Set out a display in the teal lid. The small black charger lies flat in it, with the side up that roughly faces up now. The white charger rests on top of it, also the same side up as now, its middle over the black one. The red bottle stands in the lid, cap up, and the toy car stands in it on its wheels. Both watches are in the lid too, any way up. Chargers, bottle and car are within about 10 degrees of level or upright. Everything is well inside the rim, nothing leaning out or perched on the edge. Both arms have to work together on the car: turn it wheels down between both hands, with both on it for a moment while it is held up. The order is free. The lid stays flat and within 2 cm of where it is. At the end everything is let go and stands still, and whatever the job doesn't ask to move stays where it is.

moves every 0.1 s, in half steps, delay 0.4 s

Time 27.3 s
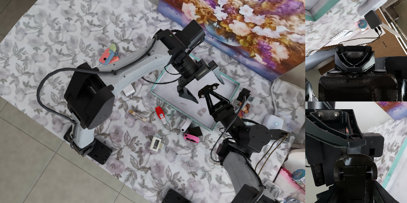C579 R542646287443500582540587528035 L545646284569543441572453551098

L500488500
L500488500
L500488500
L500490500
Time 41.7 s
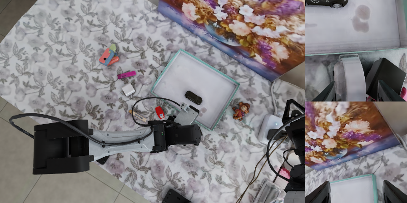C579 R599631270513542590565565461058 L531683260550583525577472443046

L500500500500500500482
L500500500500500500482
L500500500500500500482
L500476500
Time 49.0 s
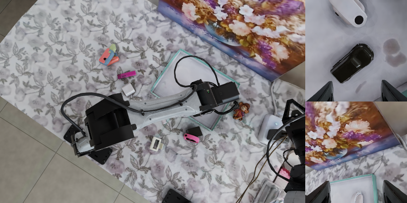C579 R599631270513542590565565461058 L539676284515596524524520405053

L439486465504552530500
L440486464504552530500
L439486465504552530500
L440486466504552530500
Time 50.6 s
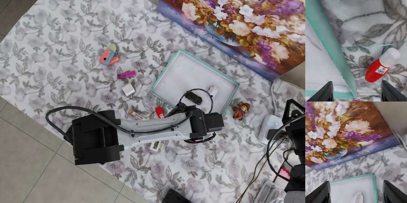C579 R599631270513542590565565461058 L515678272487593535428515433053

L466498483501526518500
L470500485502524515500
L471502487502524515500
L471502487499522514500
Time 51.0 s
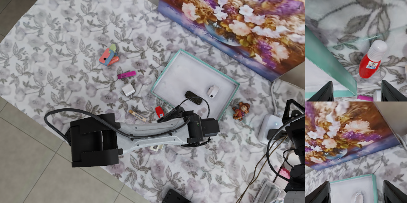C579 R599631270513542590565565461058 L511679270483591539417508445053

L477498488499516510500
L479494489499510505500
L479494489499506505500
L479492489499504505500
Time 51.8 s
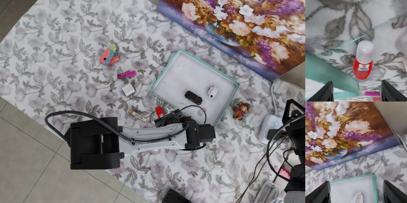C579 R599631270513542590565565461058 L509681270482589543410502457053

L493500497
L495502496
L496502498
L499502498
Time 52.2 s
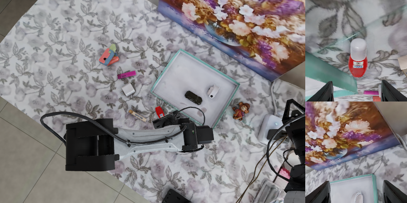C579 R599631270513542590565565461058 L507679269482589543409502459053

hold
hold
hold
L498518508
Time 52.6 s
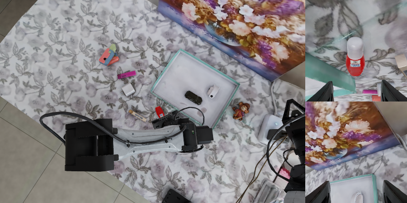C579 R599631270513542590565565461058 L506679269481588543409501459053

L495532515
L495540519
L503532520
L508530521
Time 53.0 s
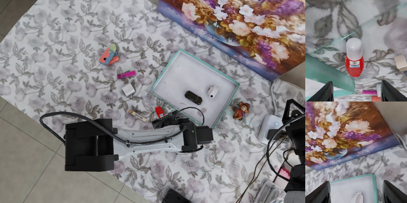C579 R599631270513542590565565461058 L506680268481589542409500459053

L507530519
L504532518
L504532518
L505530516
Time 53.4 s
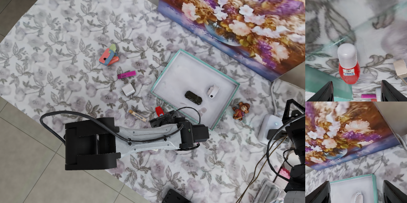C579 R599631270513542590565565461058 L504683270481589542409500459053

L503532517
L500532516
L500530516
L502524515
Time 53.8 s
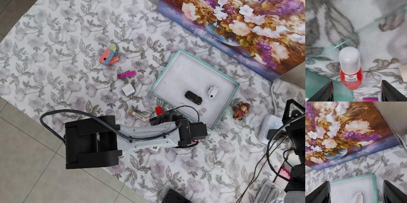C579 R599631270513542590565565461058 L504685271482589542409501459053

L503520512
L503516512
L502516511
L502516511
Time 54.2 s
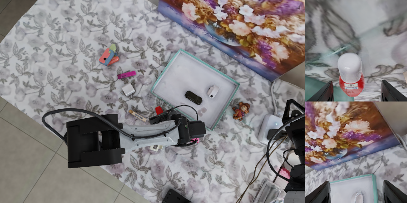C579 R599631270513542590565565461058 L504688272482589542409501460053

L502516511
L501512509
L501506506
L502500503
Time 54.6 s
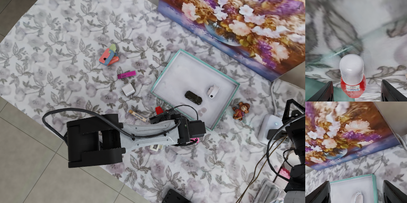C579 R599631270513542590565565461058 L504689272483589542409501460053

hold
hold
hold
hold
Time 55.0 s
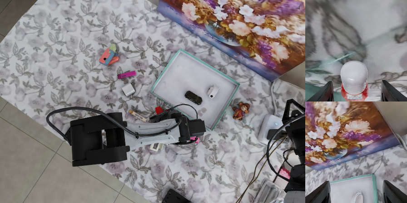C579 R599631270513542590565565461058 L504690273482589542409501459053

L500500500501500502460
L500500500501500502460
L500500500500500500466
L500498500500500500473
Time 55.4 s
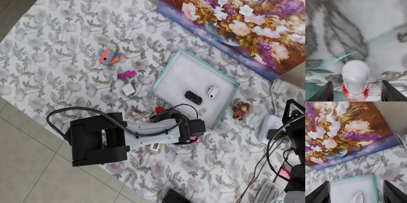C579 R599631270513542590565565461058 L504690273482589542409501459053

L500498500498500501473
L500498500500500500473
L500474500
L500448500
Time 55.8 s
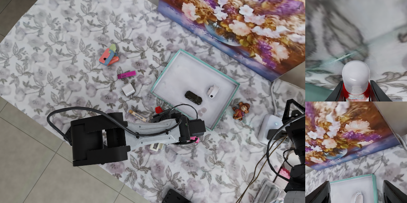C579 R599631270513542590565565461058 L504690273482589543409501459028

L500420500
L505398501
L515394510489496486490
L522402517480492479490
L527430526469490472490
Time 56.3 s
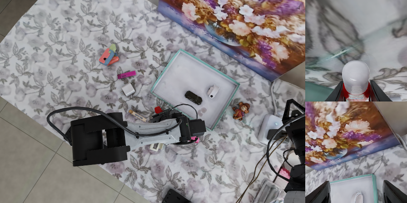C579 R599631270513542590565565461058 L504688273479588542409498459028

L535454523461490467490
L542472519457492463490
L554478516456494459490
L565480514456494454490
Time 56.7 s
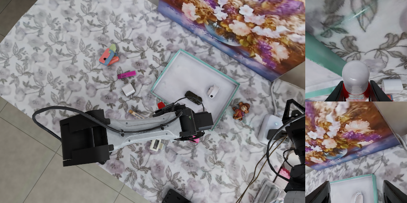C579 R599631270513542590565565461058 L507676277484591538410503456028

L572480515456494452490
L576484517455494450490
L576490517455494453490
L576490517454494451490
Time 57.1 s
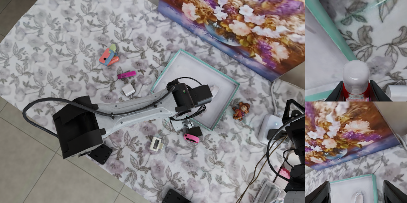C579 R599631270513542590565565461058 L511673284495598518416506446028

L579486518455494450490
L579480518456492447490
L581476518456492447490
L581474518456492447490
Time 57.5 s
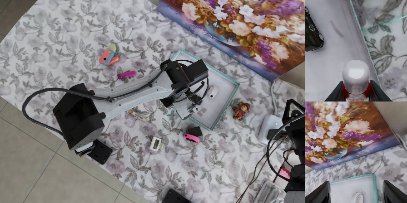C579 R599631270513542590565565461058 L517674289512599498422508438028

L581472521456492447490
L578470520456492447490
L576466521455490445490
L577464523455490445490
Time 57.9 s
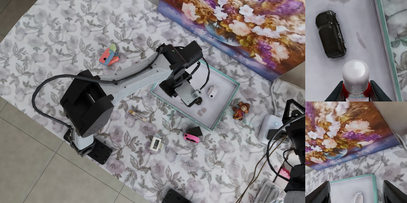C579 R599631270513542590565565461058 L524675294531593480428509431028

L577462523455488445490
L577462526455488445490
L575464527455488445490
L567478525462490448490
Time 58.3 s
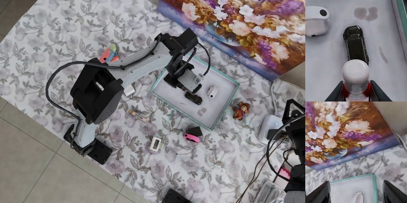C579 R599631270513542590565565461058 L532676299548580465435507424028

L556488520467492454490
L549492515474496462490
L535486507481498469490
L524490502487500475490
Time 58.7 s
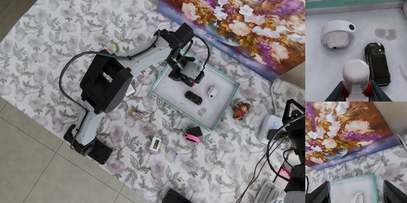C579 R599631270513542590565565461058 L539678303564563456442501418028

L519488500492502479490
L513494499494502483490
L510500497493502485490
L507500496494502487490
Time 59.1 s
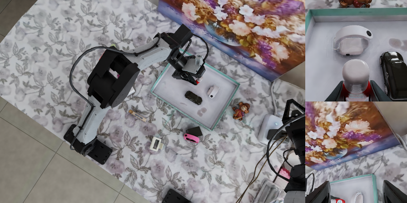C579 R599631270513542590565565461058 L544681305571552453445500416028

L507500496494504487490
L507500496494504487490
L507500496494504487490
L508496498494502487490
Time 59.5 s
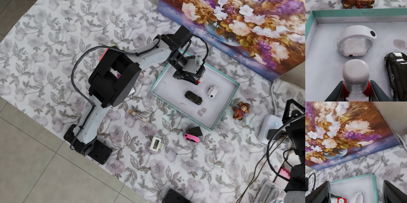C579 R599631270513542590565565461058 L544683306573551453446501416028

L509494495495502489490
L509494495495502489490
L506496494497502490490
L506496494497502490490
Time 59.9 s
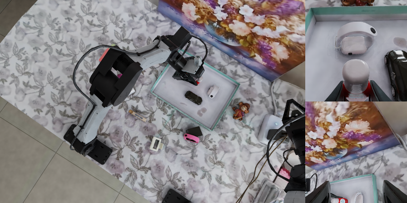C579 R599631270513542590565565461058 L544684306573550453446500416028

L506496494495504491490
L506496494496502493490
L504494495497502495490
L502496496
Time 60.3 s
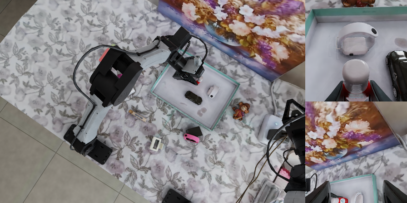C579 R599631270513542590565565461058 L545684306574548453446501416028

L502496496
L501496497
L501496497
L502496499
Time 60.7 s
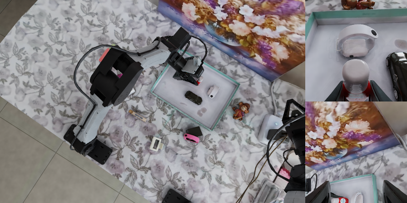C579 R599631270513542590565565461058 L545684306575546452445502416028

hold
hold
L500498500500500500522
L500498500500500500522
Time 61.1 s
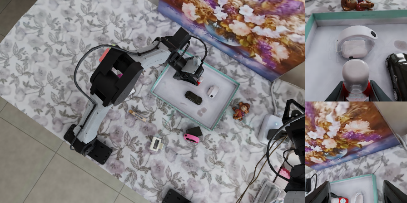C579 R599631270513542590565565461058 L545684305575545452445502416028

L500498500500500500520
hold
hold
hold
L493476504
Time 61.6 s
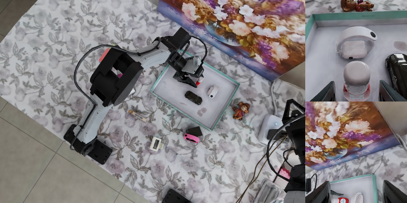C579 R599631270513542590565565461058 L545684305575545451445501417048

L488454507
L485428509
L483402518
L482380516510500497500
L481370507512500497500
L481394476514498508500
L480424451516494518500
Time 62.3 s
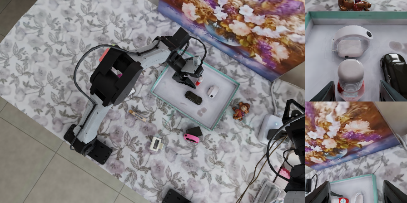C579 R599631270513542590565565461058 L544683305573546450445497417049

L481460434518490529492
L487486421517490536492
L492500425520488537495
L491504435522484536500
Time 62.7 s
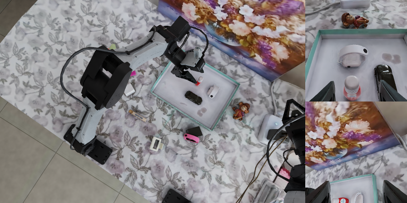C579 R599631270513542590565565461058 L541667304574548453446499416049

L488502442524482535500
L490496445525482534500
L491494447526482531500
L490496445524480532500
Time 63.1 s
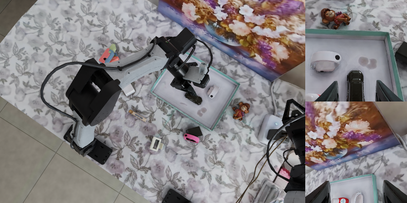C579 R599631270513542590565565461058 L539667288563563455448492415042

L487498445524480532500
L486498446525480534500
L483498445524480535500
L479498447524480535500
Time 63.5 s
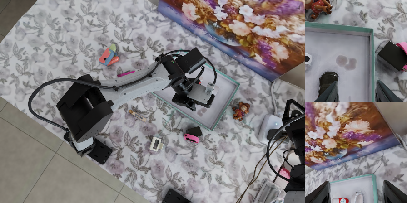C579 R599631270513542590565565461058 L538668275553576462453490413042

L481494472520482525500
L483488480520482521500
L491482485519484516500
L493478485520486514500
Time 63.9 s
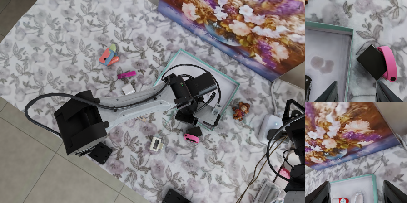C579 R599631270513542590565565461058 L537671261540587470458488410042

L500474484517490508500
L501476490516490507500
L501476497515490505500
L502478499515492505500
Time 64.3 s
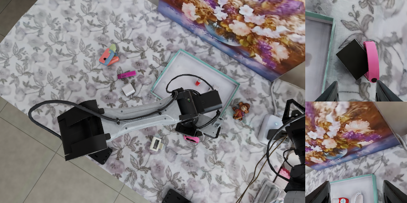C579 R599631270513542590565565461058 L534673255529592476464487408042

L503480498514492503500
L503482498514494503500
L502486496512494504500
L503486501512494504500
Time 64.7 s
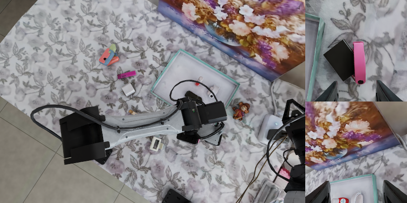C579 R599631270513542590565565461058 L533672251525594478467488407042

L504486507513496502500
L506490513512496500500
L505492516512498500500
L506490513511498498500
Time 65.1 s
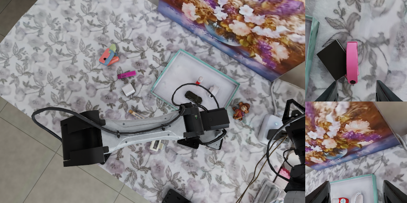C579 R599631270513542590565565461058 L533671248523595481469488406042

L506490513509498499500
L506492510508498498500
L504494507
L502498503
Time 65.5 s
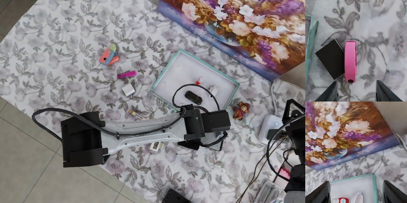C579 R599631270513542590565565461058 L533671248522596482470490405042

hold
hold
hold
hold
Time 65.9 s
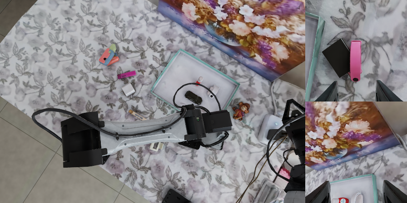C579 R599631270513542590565565461058 L533670250522596486470493405042

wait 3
L507516496499502498500
L509530495
L509542492498504501500
L502546492498504504500
L498550492497504507500
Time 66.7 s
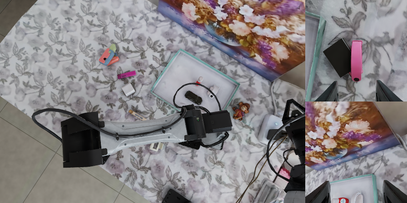C579 R599631270513542590565565461058 L533670250523596486470493405042

L495546491499504505500
L495542491499502505500
L495542491499502505500
L494540494499502505500
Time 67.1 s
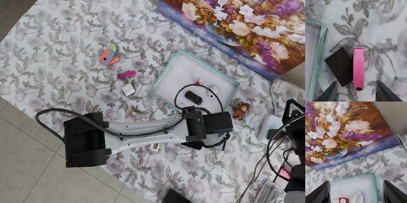C579 R599631270513542590565565461058 L536673249525596486470494405042

L492540495499502505500
L492540495497502507500
L492538495497502507500
L491534494497502507500
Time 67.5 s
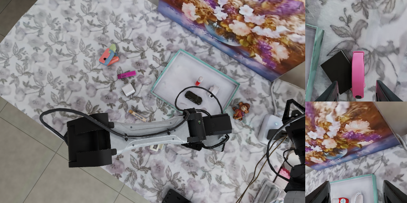C579 R599631270513542590565565461058 L537676249525596486469495405042

L490528495497502507500
L487524494497500507500
L487524494497502507500
L487524494498502508500
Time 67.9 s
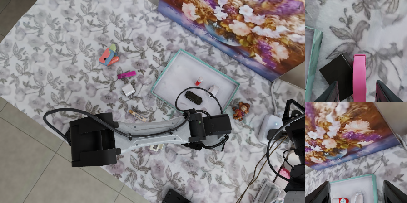C579 R599631270513542590565565461058 L538678249525596486469495405042

L487522494497500507500
L491514496
L493506497
hold
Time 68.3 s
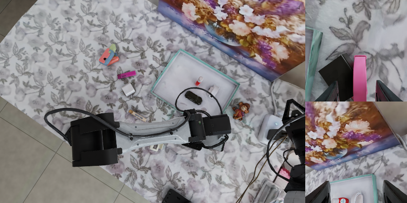C579 R599631270513542590565565461058 L537679249525596486469495405042

hold
hold
L501498502500500500460
L501498502500500500460
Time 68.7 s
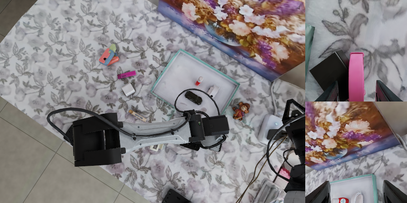C579 R599631270513542590565565461058 L536682248522596485469493405042

L501498502502500499481
L501498502502500499486
L501498502502500499486
L501498502502500499486
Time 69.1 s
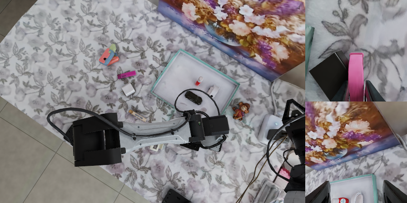C579 R599631270513542590565565461058 L536681248523596485468492405015

L495498491
L489496481
L475492463
L464486445
L464458445
L471432459
L480412498497496502490
